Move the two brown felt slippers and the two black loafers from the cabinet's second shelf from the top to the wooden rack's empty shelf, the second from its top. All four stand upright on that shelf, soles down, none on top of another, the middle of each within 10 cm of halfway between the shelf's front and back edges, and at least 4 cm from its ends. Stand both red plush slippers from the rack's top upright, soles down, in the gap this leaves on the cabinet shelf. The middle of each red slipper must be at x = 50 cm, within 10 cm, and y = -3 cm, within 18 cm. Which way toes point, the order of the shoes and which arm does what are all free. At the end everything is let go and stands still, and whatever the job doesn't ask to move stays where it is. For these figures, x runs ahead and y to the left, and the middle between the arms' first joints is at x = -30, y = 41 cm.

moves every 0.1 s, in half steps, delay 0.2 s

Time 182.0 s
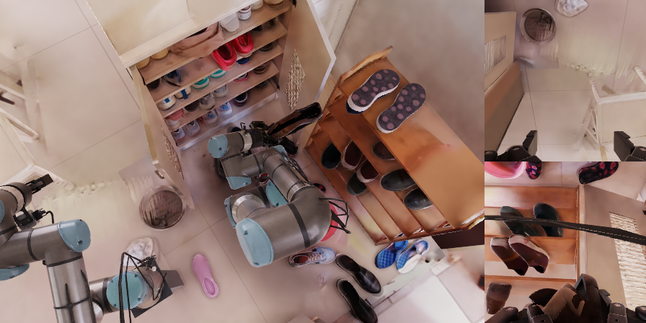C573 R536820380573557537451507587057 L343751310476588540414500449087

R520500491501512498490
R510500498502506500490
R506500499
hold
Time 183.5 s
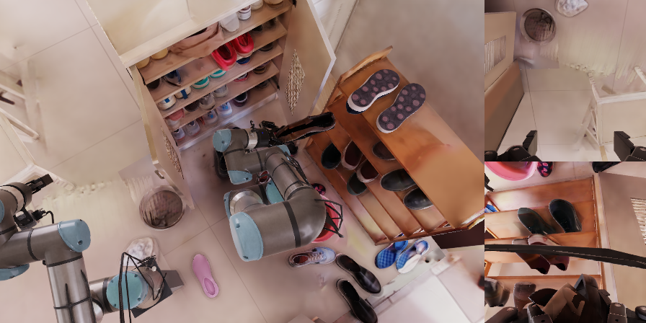C573 R543821378579555527464506593057 L343751310476588540414500449087

R573516540516526506490
R588516538518530506490
R599516536519532504490
R610514529519534504490
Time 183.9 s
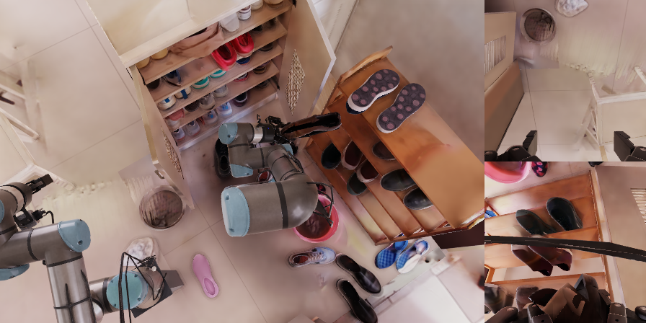C573 R549822383580556523472501596057 L343751310476588540414500449087

R616514519521534501490
R620512510520534499490
R620510502520532497490
R616508493517530496490
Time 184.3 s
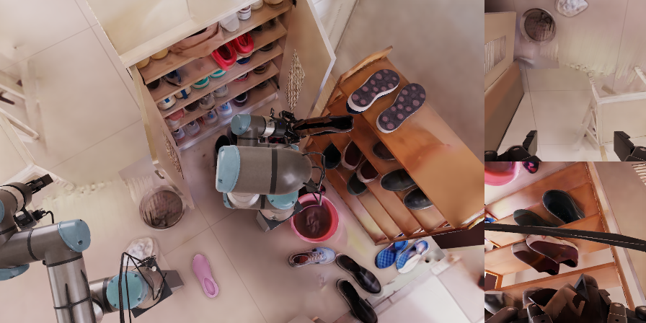C573 R562824387582555516486492599057 L343751310476588540414500449087

R606504487517528494490
R592504482513524495490
R576502482511520495490
R556502484507514496490
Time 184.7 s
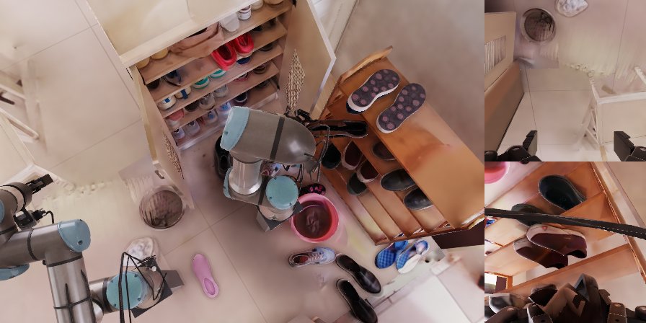C573 R576825386584553510498485599057 L343751310476588540414500449087

R535500490505508497490
R521500493504504499490
R509500496
R503502497
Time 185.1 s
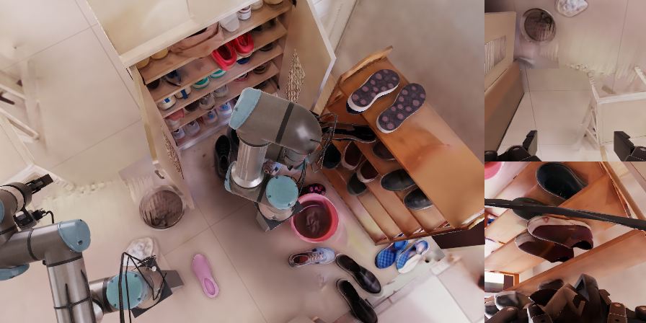C573 R583825385586551506504481598057 L343751310476588540414500449087

hold
hold
hold
hold
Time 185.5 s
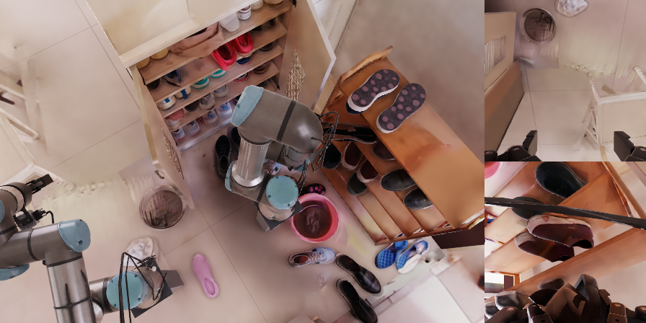C573 R584825384586551507505480598057 L343751310476588540414500449087

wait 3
R505502505
R516508515499498502490
R532516531497494505490
R555524550497488505490
R580532567497480505490
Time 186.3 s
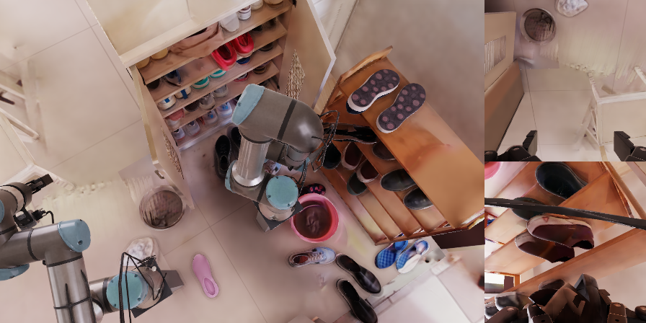C573 R584825385585552506505480598057 L343751310476588540414500449087

R605538577497474503490
R627540582495468497490
R644538578493464489490
R657532569491462482490
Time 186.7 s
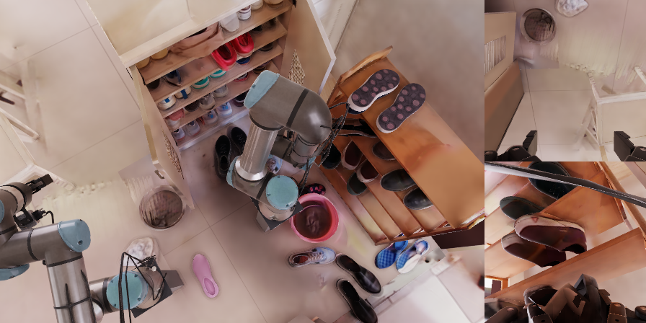C573 R593829392583554512498482598057 L343751310476588540414500449087

R661526554490460474490
R657518536486462466490
R645512520485464463490
R625508507482468461490
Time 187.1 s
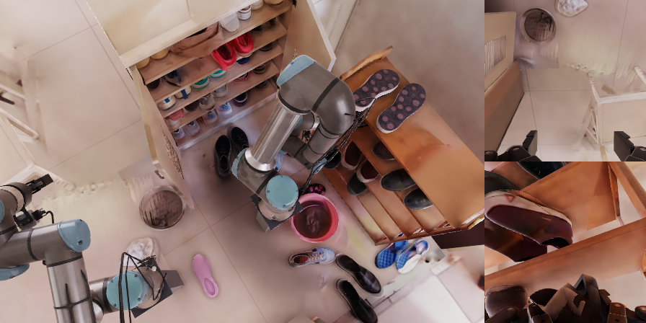C573 R610834401584550523482485597057 L343751310476588540414500449087

R600504498485474464490
R572502493487482472490
R546500493491488482490
R526500496495494489490
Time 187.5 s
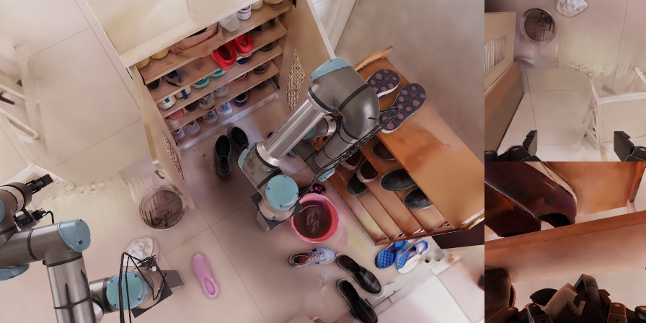C573 R626835402586539532468495594057 L343751310476588540414500449087

R514500499497496495490
R506498501
R504498499
hold
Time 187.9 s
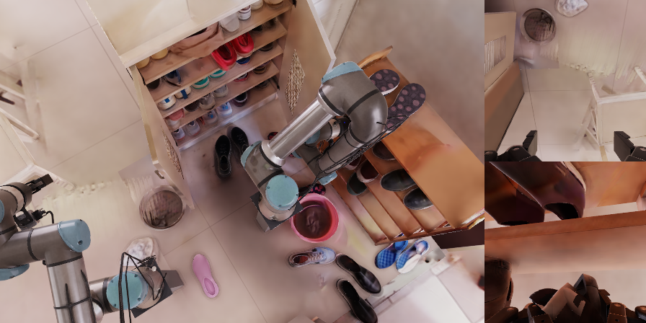C573 R630835402587535534464500593057 L343751310476588540414500449087

hold
hold
hold
hold
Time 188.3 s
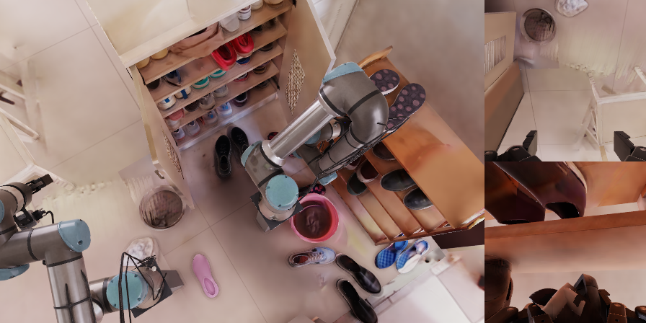C573 R631835402587535534464500593057 L343751310476588540414500449087

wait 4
R496504501
R494506499499500504490
R491508498498500507490
R491510498496500509490
R491510498496500509490
R491508498498500507490
R491508498498500507490
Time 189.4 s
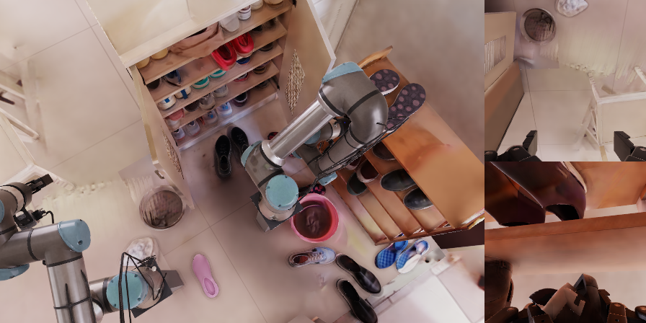C573 R630835401587537534464500593057 L343751310476588540414500449087

R491508498498500507490
R493506498498500507490
R493506498498500507490
R493506498498500507490
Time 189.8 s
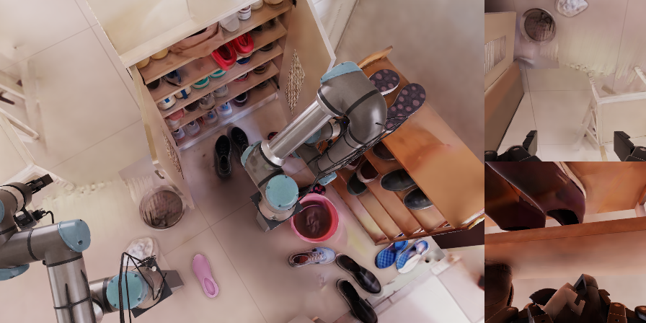C573 R629836401586540533464500593057 L343751310476588540414500449087

R493506498498500507490
R493508498498500507490
R493508498498500507490
R493508498498500507490
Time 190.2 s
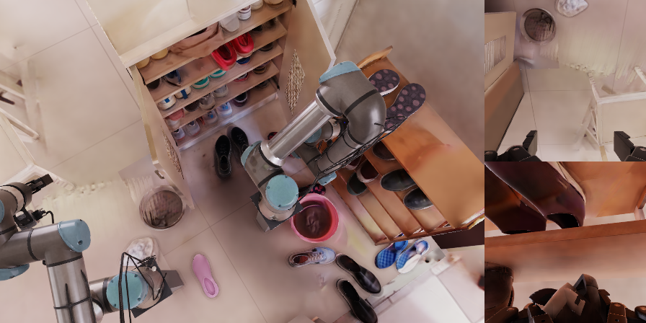C573 R628837401585542533464500593057 L343751310476588540414500449087

R494508499497500505490
R494506499
R496504501
hold
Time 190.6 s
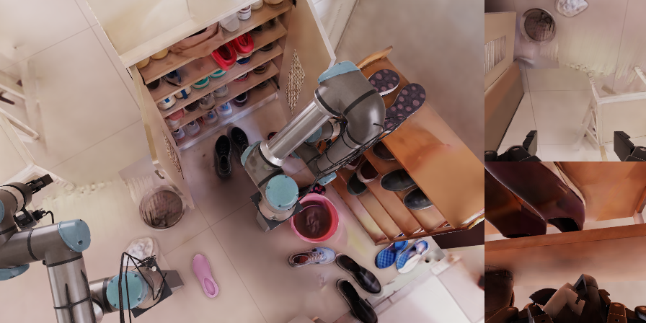C573 R627838400584544532464500593057 L343751310476588540414500449087

hold
hold
hold
hold
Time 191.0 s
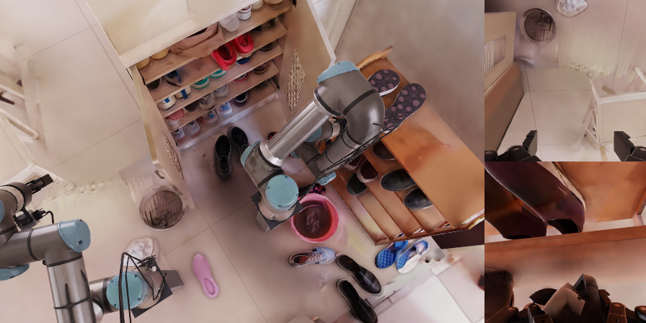C573 R627838400583545532464500593057 L343751310476588540414500449087

R500500500500500500530
R500500500500500500530
R500500500500500500531
R500500500500500500530
R500500500500500500526
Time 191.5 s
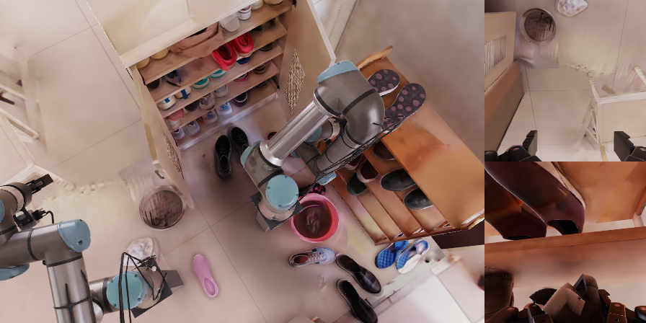C573 R627838400583545532464500593059 L343751310476588540414500449087

R500500500500500500510
hold
hold
hold
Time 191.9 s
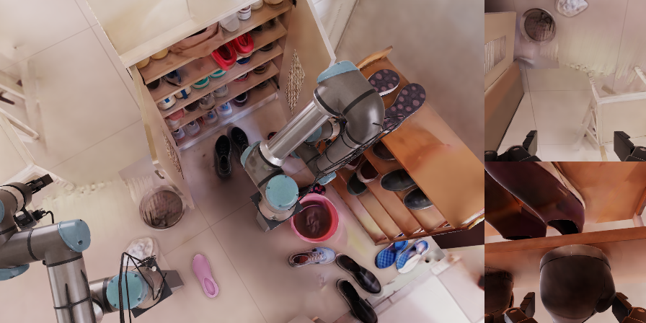C573 R627838400583545532464500593087 L343751310476588540414500449087

hold
hold
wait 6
R466474488499500504500
R432448473498500509500
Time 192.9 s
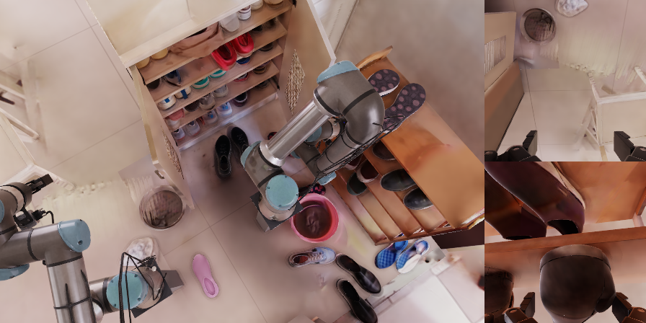C573 R627838400583545532464500593087 L343751310476588540414500449087

R434450473498500509500
R447460478498500507500
R468478485
R482490492
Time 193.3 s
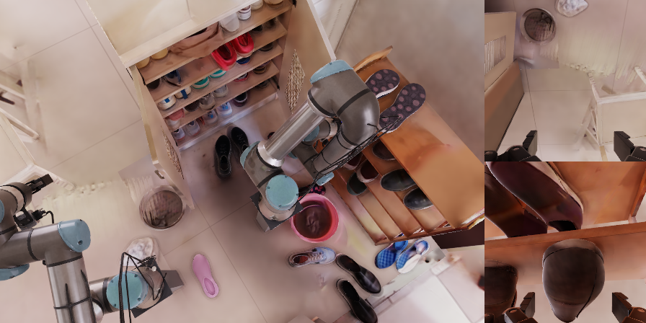C573 R622834398582547532464500593087 L343751310476588540414500449087

R491496496
R496498499
hold
hold
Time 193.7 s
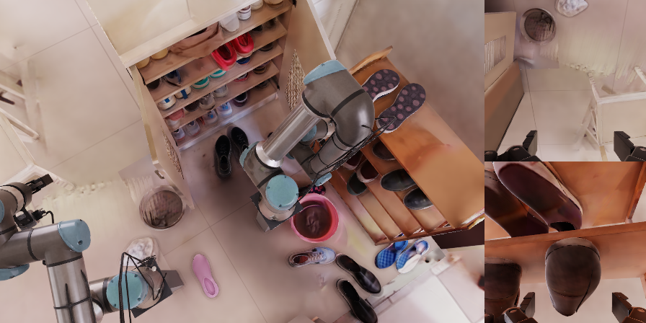C573 R619831397582549531464500593087 L343751310476588540414500449087

hold
hold
hold
R498502500
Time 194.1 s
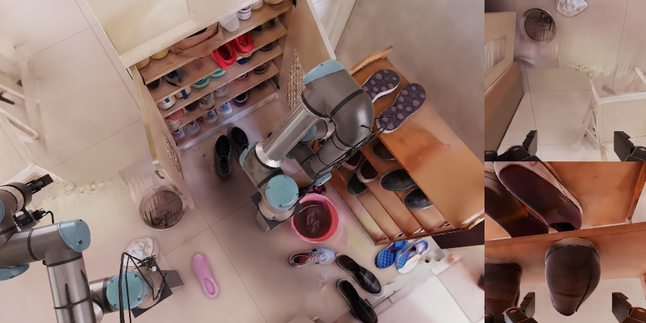C573 R618831397581549531464500593087 L343751310476588540414500449087

R485506499501506506500
R467510498500512510500
R445512493502520516500
R424510485500528518500
R408504477498534519500
R395496468497538515500
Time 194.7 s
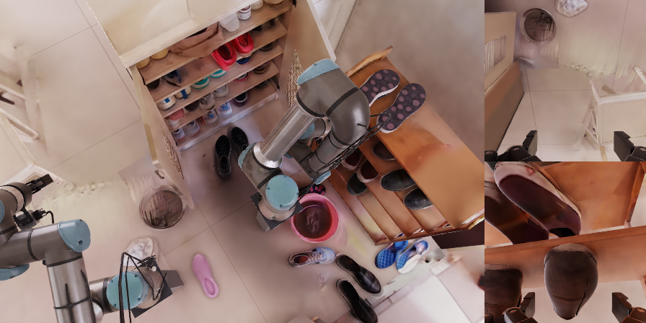C573 R615832397581552528468498595087 L343751310476588540414500449087

R391484458496538509500
R394472452494536501500
R404464451495532495500
R419462456496526491500
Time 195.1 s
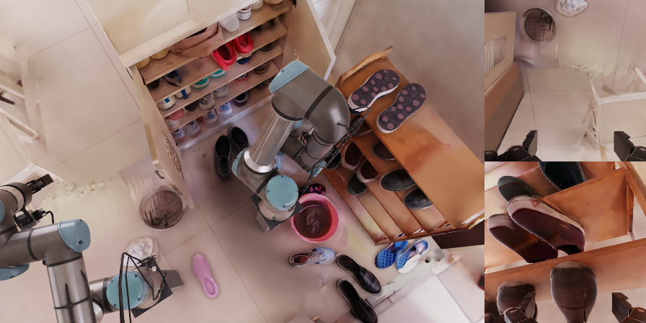C573 R604833394580558516483497598087 L343751310476588540414500449087

R440466465498518490500
R461476476498510492500
R478486485499506494500
R487492491
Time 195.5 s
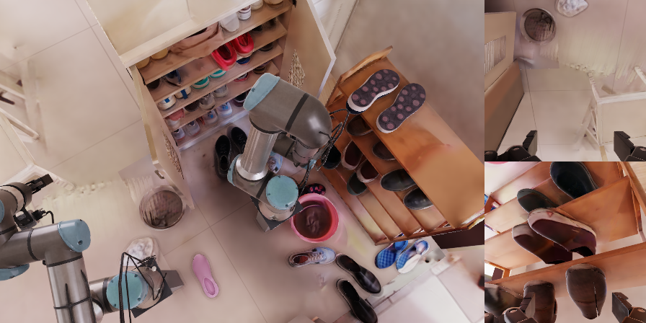C573 R593829389583556505494499600087 L343751310476588540414500449087

R495496495
R497498497
hold
hold
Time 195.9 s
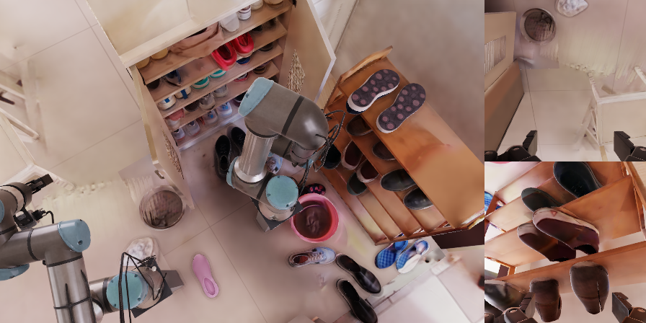C573 R591827387584554503496500600087 L343751310476588540414500449087

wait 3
R506502501
R525510500501500504500
R555518499501502506500
R589528493502502510500
R622532487502502508500
